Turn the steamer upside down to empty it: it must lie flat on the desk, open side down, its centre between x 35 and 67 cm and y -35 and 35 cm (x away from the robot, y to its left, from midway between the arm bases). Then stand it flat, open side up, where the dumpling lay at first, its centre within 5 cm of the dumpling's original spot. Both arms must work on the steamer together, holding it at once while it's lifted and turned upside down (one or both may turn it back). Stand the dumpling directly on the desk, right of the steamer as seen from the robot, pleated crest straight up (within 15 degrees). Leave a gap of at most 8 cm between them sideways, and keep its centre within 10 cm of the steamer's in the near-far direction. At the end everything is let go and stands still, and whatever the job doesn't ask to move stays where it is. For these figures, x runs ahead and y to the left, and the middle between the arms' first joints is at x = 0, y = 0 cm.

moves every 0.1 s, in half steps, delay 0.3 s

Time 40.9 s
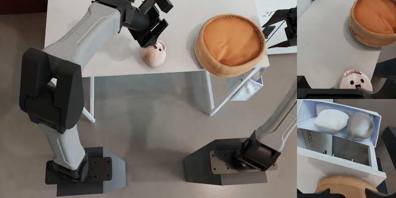C572 R599689367465593511522520404074 L500675359556578529548498412051

L498474494
L499474496506502498500
L500476497506500498500
L500486500
hold
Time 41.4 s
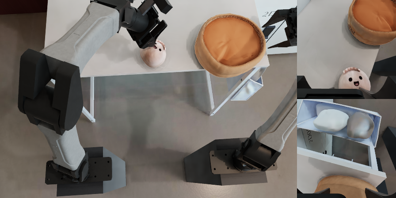C572 R599689367465593511522520404074 L499675357555579528547498412051

L500508500
L500508500
L500508500
L501506502
L501506502
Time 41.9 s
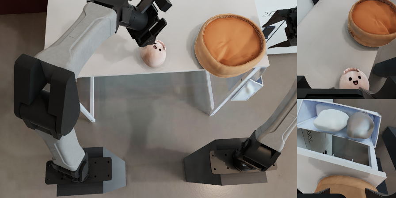C572 R599689367465593511522520404074 L499671357556577530547500412051

L500504503
L500504503
L500504503
L501504502
L501504502
L501504502
L500504503
L500504503
L500504503
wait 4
L491500491505496496500
L481500481510490493500
L471512464512480489500
L467502462520470483500
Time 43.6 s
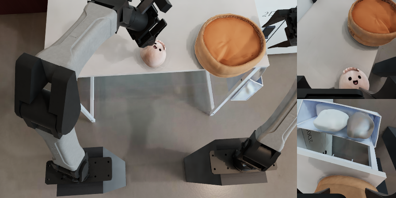C572 R599689367465593511522520404074 L499672357556577530547499412051

L474504474527460480500
L483514483531456478500
L495528496527460480500
L504538505523464484500
L522522524519478489500
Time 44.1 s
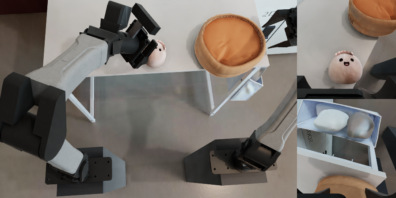C572 R599689367465593511522520404074 L492683344555575537559497419051

L534508537517488493500
L536494546514494495500
L532490541508496497500
L532478544508498497500
L535472549510498497500
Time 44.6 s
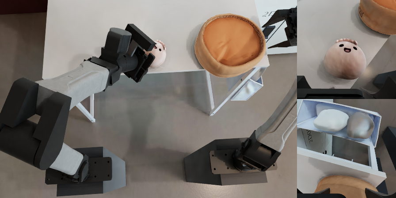C572 R599689367465593511522520404074 L492694342551570549571498429051

L537474547509498499500
L539482543506498498500
L543484548
L545484549
L550484552
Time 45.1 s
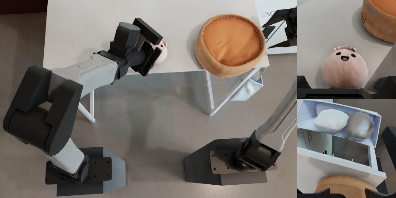C572 R599689367465593511522520404074 L497694347551570551571499430051

L551486550
L550490548
L547492545
L545494541
L544494540
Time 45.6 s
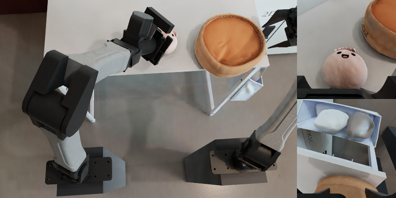C572 R599689367465593511522520404074 L507693358552567553571500430051

L541494537
L538496535
L532496526
L527496520
L518496511495502504500
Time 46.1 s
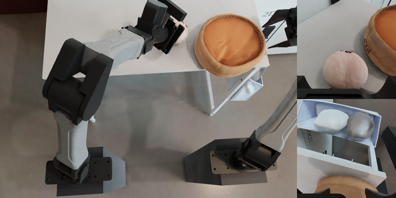C572 R599689367465593511522520404074 L516693368553567553571499430051

L516496508
L510496503498502504500
L507496500
L496492488
L489488478
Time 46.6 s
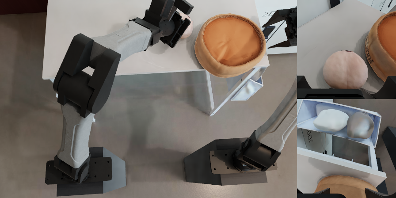C572 R599689367465593511522520404074 L520693373552567553571499430051

L489488478
L490486483
L495472494
L499466498
L499466498
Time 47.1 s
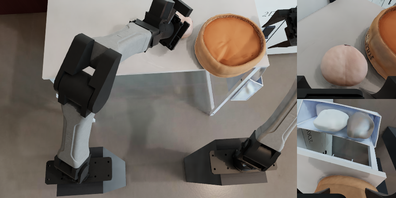C572 R599689367465593511522520404074 L519695370551569551571499430051

L499466498
L499470498
L498480497
L498498494
L498510494
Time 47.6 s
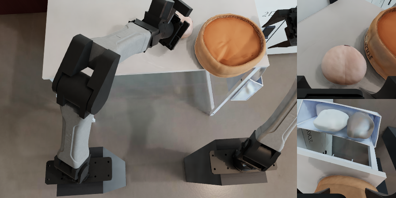C572 R599689367465593511522520404074 L519693370552568552571499430051

L498512494
L499510496
L500508497
L502506499
L503504500
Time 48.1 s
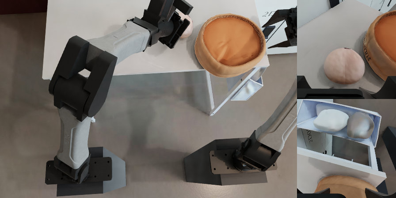C572 R599689367465593511522520404074 L519690370552568552571500430051

L503504500
L501504502
L501504502
L500504503
L500504503
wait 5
L511506512
L521510522
L530504530
L535494534
L534486530
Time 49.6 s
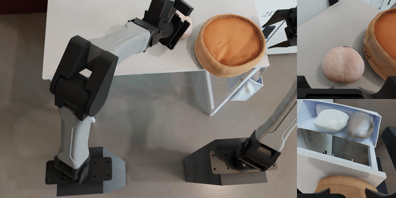C572 R599689367465593511522520404074 L519692370552568552571500429051

L532486526
L522490516
L514496509
L500494493497498500494
L490490483497498500494
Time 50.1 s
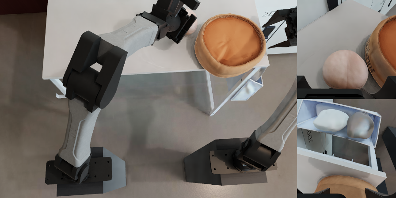C572 R599689367465593511522520404074 L525693377552567552570501429051

L482458486502498493474
L477422492509498486482
L496384515514498485466
L519360536517498483486
L539372551514500485492
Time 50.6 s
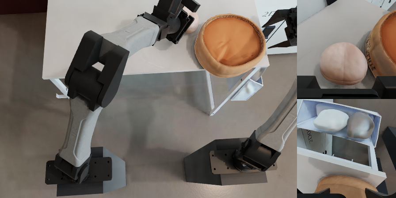C572 R599689367465593511522520404074 L524696375551570550570500429024

L548398549507500490500
L545444541501500494500
L538498529492500499500
L528554507484500505500
L520574500484498505500
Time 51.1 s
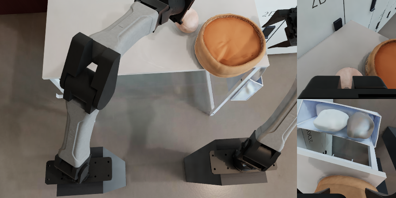C572 R599689367465593511522520404074 L527676383555561558571503430000

L511558495487498502500
L508528497493498500500
L501514492
L498514487
L489516481
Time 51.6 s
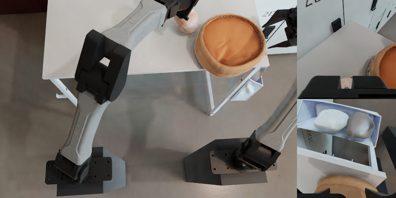C572 R599689367465593511522520404074 L533680388555562556571502429000

L480516473
L470514462493498500500
L463516455491498501500
L461520454490498503500
L461522454490500503500
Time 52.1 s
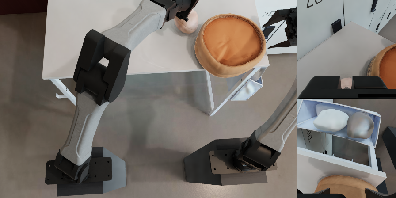C572 R599689367465593511522520404074 L532680388556560558571502429000

L459524458488500504500
L458526459488500504500
L463526463488500504500
L467526465488500504500
L474526472488500504500
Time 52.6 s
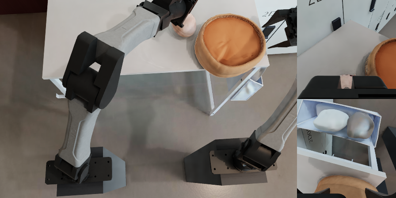C572 R599689367465593511522520404074 L528680383556559559571502430000

L478524474486500505500
L477512472486500505500
L476500470486500505500
L475492469486500505500
L474484467488500504500
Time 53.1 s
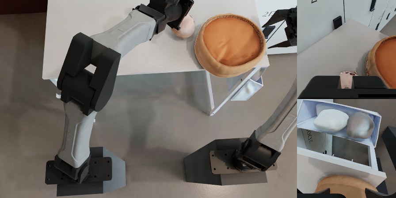C572 R599689367465593511522520404074 L526680381556558559571502430000

L479484471490502503500
L481486477491502501500
L484486482494502502500
L485484483
L488484484
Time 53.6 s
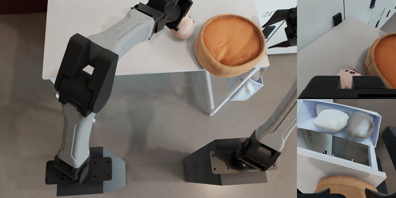C572 R599689367465593511522520404074 L524680379555561557571501430000

L489482485
L492482489
L496484495
L500486500
L502490503
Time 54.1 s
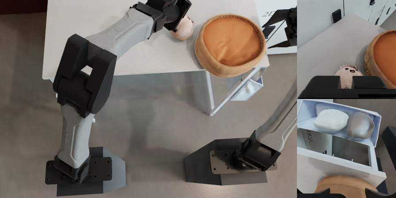C572 R599689367465593511522520404074 L523680377554563555571501430000

L502494503
L502496503
L502498503
L502498503
L502496503
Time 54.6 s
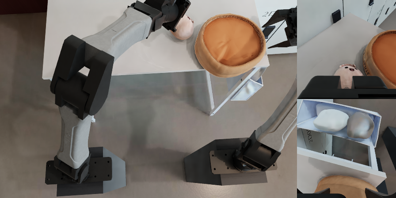C572 R599689367465593511522520404074 L522678376555564554571500429000

L502496503
L502496503
L502496503
L502496503
L502496503
L502498503
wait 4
L511500509
L524498520
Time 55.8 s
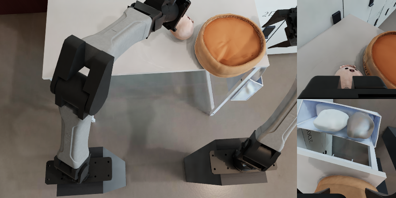C572 R599689367465593511522520404074 L523678377555563555571500429000

L534500530
L540514535
L526546516491498504500
L513574498486498508500
L502576489484498509500
L500568490486496508500
L495560486488496507500
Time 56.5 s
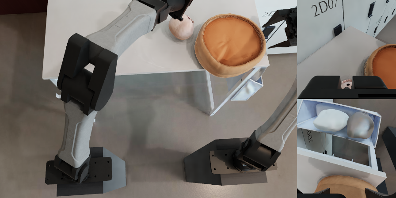C572 R599689367465593511522520404074 L528672383558557558570502429000

L490558483488496507500
L482556476488498507500
L477542475491498504500
L471528474494498502500
L466522468492498503500
